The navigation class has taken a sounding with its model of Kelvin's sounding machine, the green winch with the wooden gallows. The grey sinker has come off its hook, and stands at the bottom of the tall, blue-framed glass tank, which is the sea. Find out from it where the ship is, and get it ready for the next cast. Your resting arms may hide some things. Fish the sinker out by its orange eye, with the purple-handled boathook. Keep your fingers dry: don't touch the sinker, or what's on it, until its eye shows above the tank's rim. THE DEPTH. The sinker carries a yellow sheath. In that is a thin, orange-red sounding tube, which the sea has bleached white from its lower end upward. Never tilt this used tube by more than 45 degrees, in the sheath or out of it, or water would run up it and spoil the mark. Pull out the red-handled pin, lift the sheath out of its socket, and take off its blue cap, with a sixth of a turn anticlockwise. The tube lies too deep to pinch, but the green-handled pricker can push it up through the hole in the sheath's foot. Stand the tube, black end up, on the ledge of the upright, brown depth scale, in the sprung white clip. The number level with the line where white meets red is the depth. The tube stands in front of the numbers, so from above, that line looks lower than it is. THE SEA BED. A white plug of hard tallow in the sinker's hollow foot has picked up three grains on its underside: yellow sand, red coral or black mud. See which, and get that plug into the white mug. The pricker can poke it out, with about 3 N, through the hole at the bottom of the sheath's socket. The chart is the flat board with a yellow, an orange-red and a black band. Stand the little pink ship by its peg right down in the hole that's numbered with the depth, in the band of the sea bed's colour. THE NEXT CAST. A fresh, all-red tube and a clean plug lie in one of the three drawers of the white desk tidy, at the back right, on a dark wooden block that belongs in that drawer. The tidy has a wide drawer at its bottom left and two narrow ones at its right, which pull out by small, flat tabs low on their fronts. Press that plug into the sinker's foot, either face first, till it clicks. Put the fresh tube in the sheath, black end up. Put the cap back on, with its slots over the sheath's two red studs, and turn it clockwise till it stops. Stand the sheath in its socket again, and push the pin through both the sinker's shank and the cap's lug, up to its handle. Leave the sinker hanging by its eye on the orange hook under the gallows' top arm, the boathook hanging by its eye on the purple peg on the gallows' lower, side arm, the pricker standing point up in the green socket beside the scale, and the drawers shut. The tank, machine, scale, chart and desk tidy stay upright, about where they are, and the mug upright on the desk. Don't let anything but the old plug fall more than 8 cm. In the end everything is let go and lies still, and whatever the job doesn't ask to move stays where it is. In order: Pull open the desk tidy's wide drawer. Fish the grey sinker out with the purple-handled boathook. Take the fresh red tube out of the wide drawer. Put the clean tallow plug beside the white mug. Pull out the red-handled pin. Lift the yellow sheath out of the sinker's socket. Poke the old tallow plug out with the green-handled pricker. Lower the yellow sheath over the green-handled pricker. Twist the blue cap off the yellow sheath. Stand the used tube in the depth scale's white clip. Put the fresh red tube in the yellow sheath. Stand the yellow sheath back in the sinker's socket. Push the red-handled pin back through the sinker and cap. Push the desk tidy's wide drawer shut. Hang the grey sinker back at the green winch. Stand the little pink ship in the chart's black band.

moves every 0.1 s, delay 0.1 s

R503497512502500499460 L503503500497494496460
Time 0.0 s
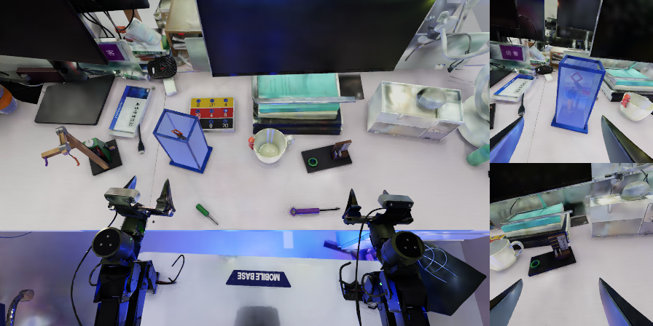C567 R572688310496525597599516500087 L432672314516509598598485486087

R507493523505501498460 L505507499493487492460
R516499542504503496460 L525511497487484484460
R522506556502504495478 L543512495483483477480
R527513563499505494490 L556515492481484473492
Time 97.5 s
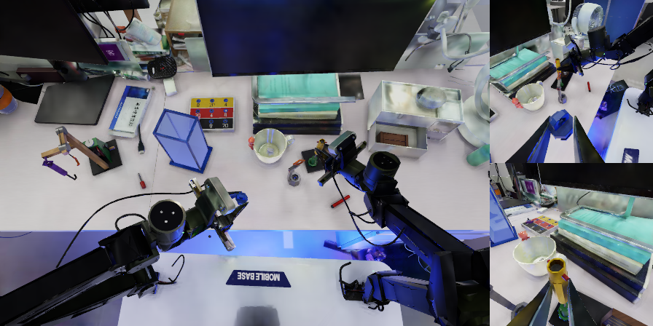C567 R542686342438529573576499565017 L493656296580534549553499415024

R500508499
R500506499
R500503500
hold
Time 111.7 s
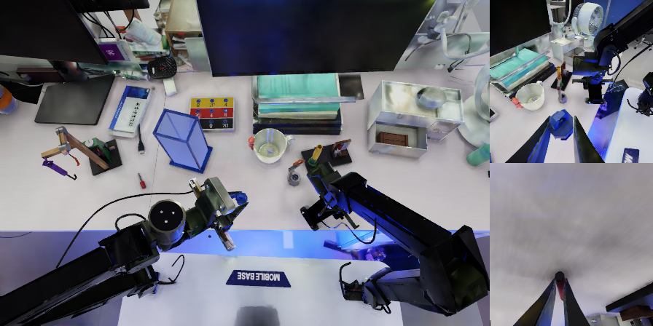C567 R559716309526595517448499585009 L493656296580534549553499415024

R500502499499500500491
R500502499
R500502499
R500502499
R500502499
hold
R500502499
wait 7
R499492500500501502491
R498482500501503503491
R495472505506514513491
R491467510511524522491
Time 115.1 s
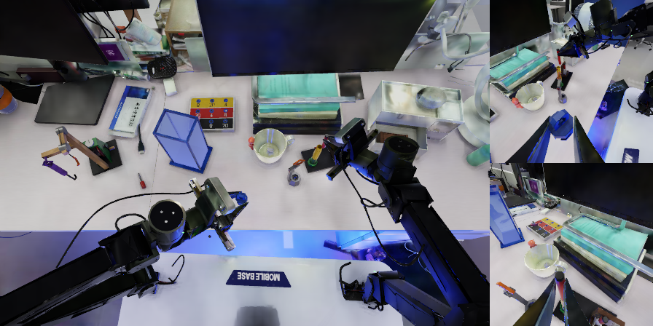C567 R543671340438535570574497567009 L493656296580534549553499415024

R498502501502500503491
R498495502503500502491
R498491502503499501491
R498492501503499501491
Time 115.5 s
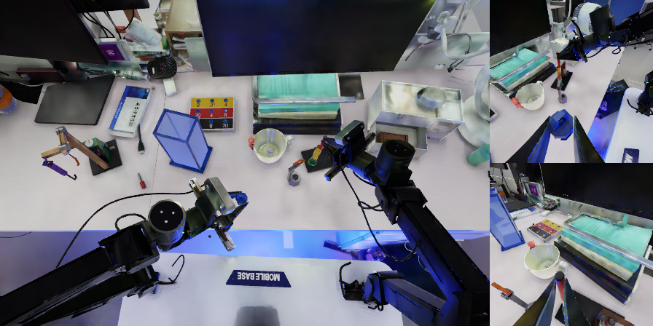C567 R543674340438534570575501566009 L493656296580534549553499415024

R498492501503499501491
R498491501503499501491
R498493501
R499494501
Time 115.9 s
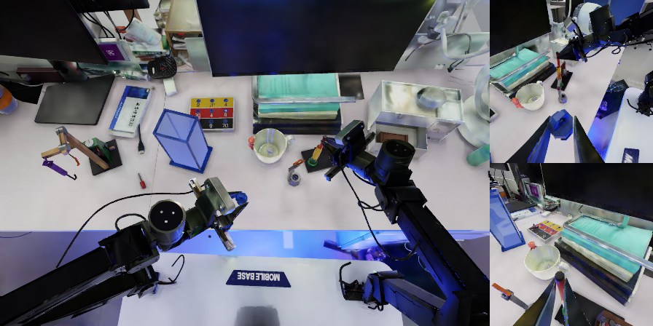C567 R543674341437533570575500567009 L493656296580534549553499415024

R500495501
R500497500
hold
hold
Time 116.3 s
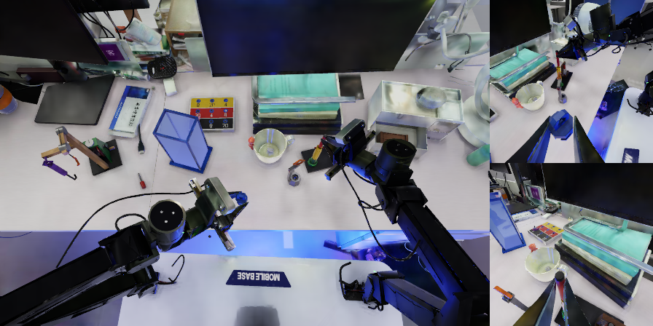C567 R543672341437531571574500567009 L493656296580534549553499415024

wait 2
R500503501
R500505501
R500505501
R500504500
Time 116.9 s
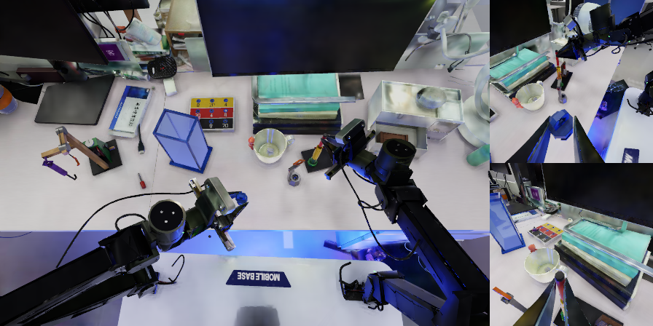C567 R543672341437531571574499567009 L493656296580534549553499415024

R500505500
R500507500
R500510500
R500512500
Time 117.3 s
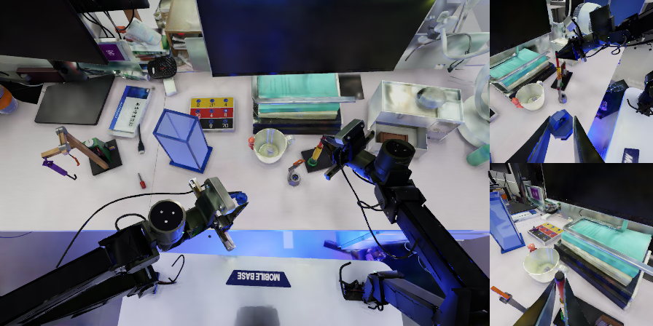C567 R542674341436531571574499567009 L493656296580534549553499415024

R500514500
R500514500
R500512500
R501507501
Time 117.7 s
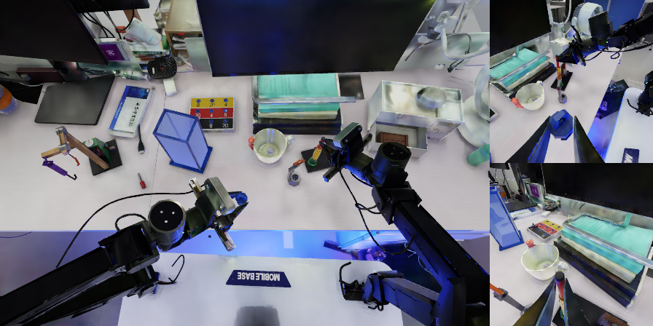C567 R542678341436531571574500567009 L493656296580534549553499415024

R501507500
R500509500
R500511499
R500511499
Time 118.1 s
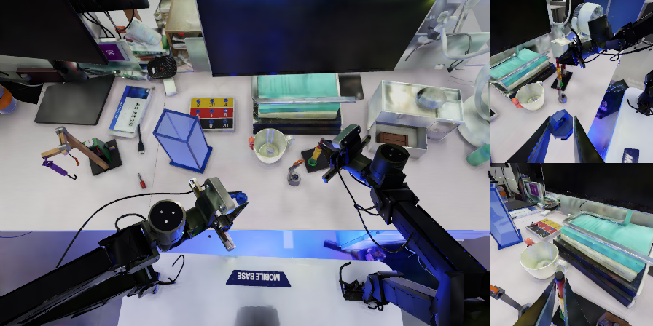C567 R542680342436531571574499567009 L493656296580534549553499415024

R501508500
R501505500
R500503500
R500503499
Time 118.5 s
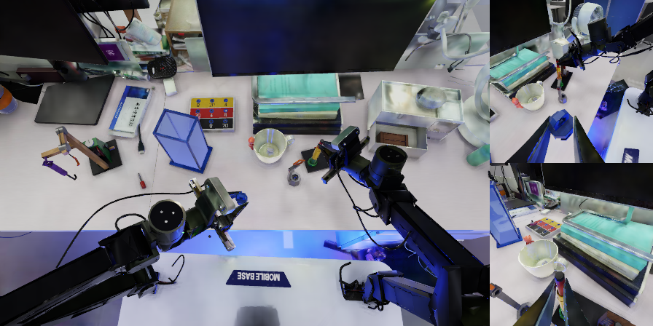C567 R542681342436531571574499567009 L493656296580534549553499415024

R501503499
R501504499
R500503499
hold
hold
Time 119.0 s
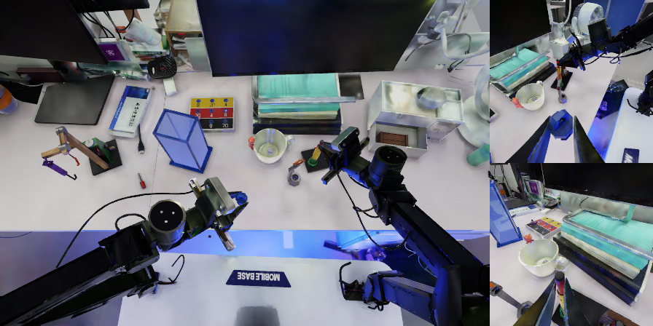C567 R542682341436531571574500567009 L493656296580534549553499415024

hold
R501501501500501500527
R501500501500501500527
R500500500500500500520
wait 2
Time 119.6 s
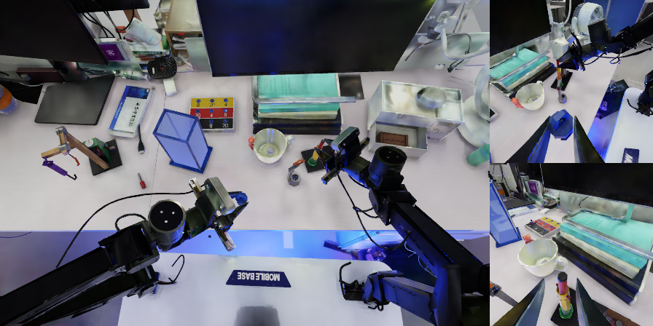C567 R543682341437531571575500567035 L493656296580534549553499415024

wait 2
R500508501501500500500
R500516501502500501500
R499520501
R499516502
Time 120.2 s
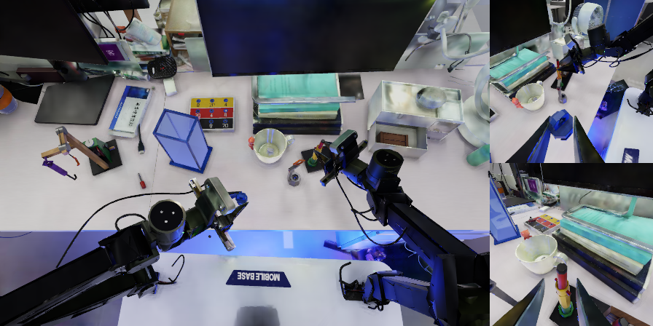C567 R543687341437531571575500567035 L493656296580534549553499415024

R499512502
R499509502
R499508502
R499507501
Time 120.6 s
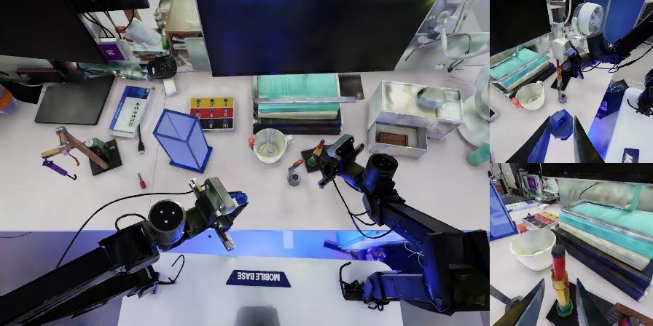C567 R542693342436530571575499567035 L493656296580534549553499415024

R499507501
R499506501500501500500
R500507501
R500506501499500500500
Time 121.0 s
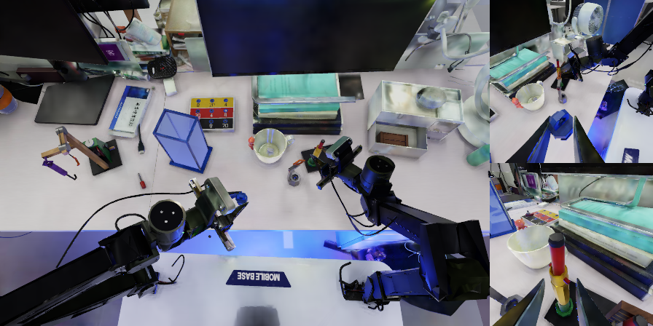C567 R542695342437530572575499566035 L493656296580534549553499415024

R500504501499500500464
R500501500500500500464
R500500500500500500479
R500500501500500500483
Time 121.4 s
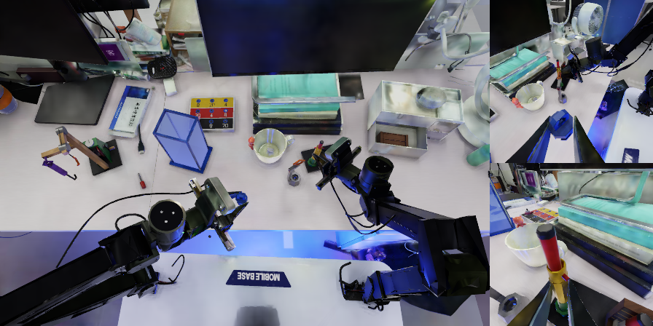C567 R542696342437531571575500566017 L493656296580534549553499415024

R500499501500500500483
R500500500500500500483
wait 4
R500491499 L509501505
R500483498498500500490 L517502511501501499490
R500473499 L522503515
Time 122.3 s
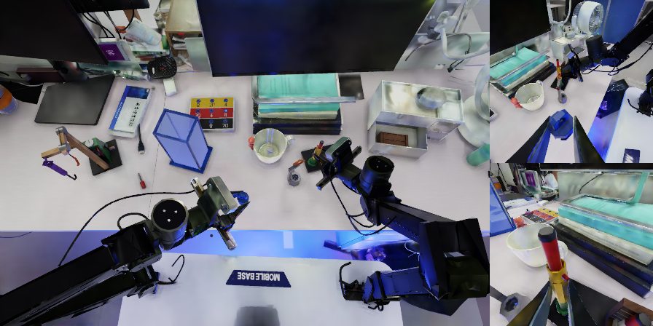C567 R542695342437531571575500566017 L494657297579536549553499415024

R499469499 L523502515502502498490
R501476492499498500490 L516505510
R502485486500497500490 L509505505
R495494467499492500490 L504503502
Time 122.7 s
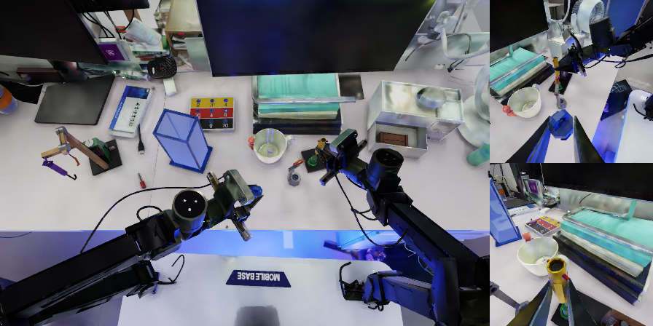C567 R542683340436531570574501567017 L501661301580535549552499415024

R488498452500489499490 L502501501
R474499446500487499490
R464499447499487500490
R458498452500488500490
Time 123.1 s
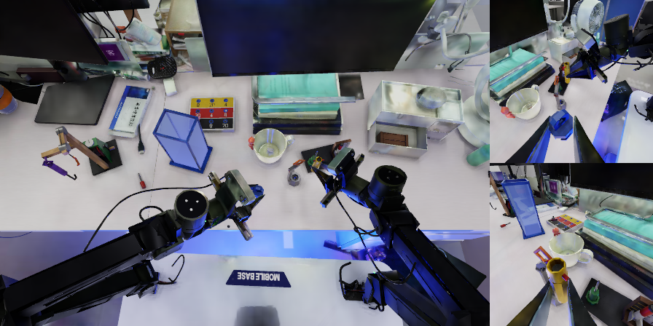C567 R533682321426530560563499578017 L502661302580534549552500415024

R455498457500490499490
R451497463500493500490
R450495467500496500490
R454492477500499501490
